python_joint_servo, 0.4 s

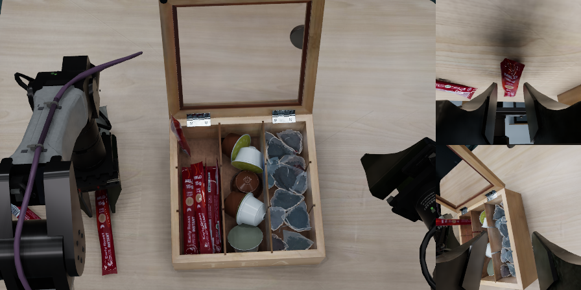R joints -4 58 37 -9 -17 35, 320 -179 181, 84 25 -48, -13 -77 -62, 55. L joints 4 123 84 -67 2 -6, 292 242 21, -27 -5 -96, 19 -98 0, 33. Camera 48 45 1058, 32 1 -95, 3 -100 0
right.servo_j([-0.063, 1.020, 0.647, -0.157, -0.303, 0.616])
right.gripper.move(0.055)
left.servo_j([0.074, 2.149, 1.471, -1.169, 0.035, -0.113])
left.gripper.move(0.033)

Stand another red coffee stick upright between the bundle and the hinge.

right.servo_j([-0.063, 1.020, 0.647, -0.156, -0.303, 0.616])
right.gripper.move(0.056)
left.servo_j([0.074, 2.168, 1.431, -1.100, 0.035, -0.113])
left.gripper.move(0.028)
